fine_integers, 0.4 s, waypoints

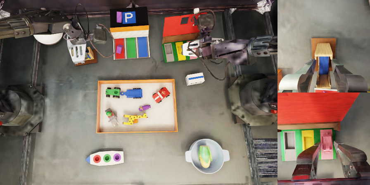R 233 -251 34, 50 4 -86, 9 -100 0, 33. L 220 212 41, 0 0 -100, 99 13 0, 33. Camera -108 -17 725, 22 1 -98, -4 -100 -2
23342,-25084,3383,-30096,-1387,-8180,3302,22020,21223,4080,20736,23524,2,3274

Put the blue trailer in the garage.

22485,-24659,5634,-30036,-1757,-8032,3388,22020,21222,4080,20720,23534,12,3296
